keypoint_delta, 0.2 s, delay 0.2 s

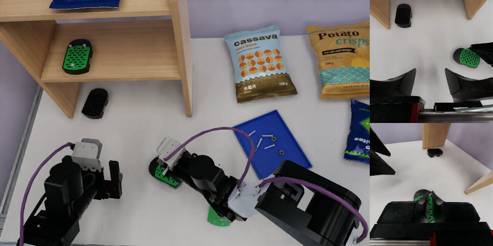R -123 781 308, -78 19 60, 58 -15 80, 6. L -272 765 258, 12 58 81, 99 0 -15, 82. Camera 852, -7 88 46, 100 8 0

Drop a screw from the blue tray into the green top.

R502516499505510503498512493 L500500500500501500500500500
